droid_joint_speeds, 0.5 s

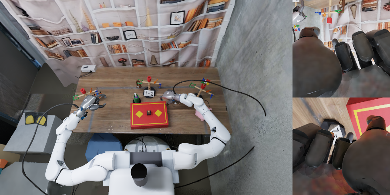R joints -19 -67 -49 -98 -28 30 21, 532 -166 130, 5 9 -99, -79 -60 -10, 41, tips -40 -139 235, -38 -190 235, -9 -140 134, 11 -142 126, 27 -153 114. L joints 97 66 -30 -99 -7 -43 -3, 449 300 327, 26 -77 -59, 92 2 39, 36, tips -41 147 228, -41 192 229, -13 148 138, 9 151 137, 24 157 120. Camera -110 -33 1416, 47 2 -88, 0 -100 -2

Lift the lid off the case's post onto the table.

[0.39, 0.33, -0.15, -0.03, -0.46, 0.78, 0.00, 0.37, -0.006, 0.013, 0.001, -0.006, -0.017, 0.002, 0.000, 0.000, 0.000, 0.000, 0.000, 0.000, 0.000, 0.000, 0.000, 0.00, 0.00, 0.00, 0.00, 0.00, 0.00, 0.00, 0.62, 0.000, 0.000, 0.000, 0.000, 0.000, 0.000, 0.000, 0.000, 0.000, 0.000, 0.000, 0.000, 0.000, 0.000, 0.000]
